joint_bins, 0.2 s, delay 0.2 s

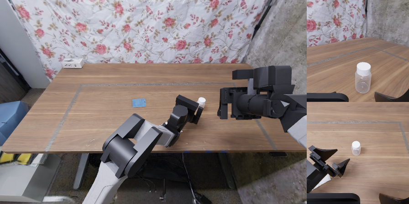R joints 1 72 71 -42 1 0, 333 -248 217, 72 -1 -69, 1 -100 2, 74. L joints -42 138 82 52 -5 -1, 488 -172 64, 79 -61 -5, -61 -80 1, 74. Camera 11 43 627, 69 -3 -73, -3 -100 1

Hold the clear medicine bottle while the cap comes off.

128 128 128 128 128 128 255 128 128 129 128 128 129 254
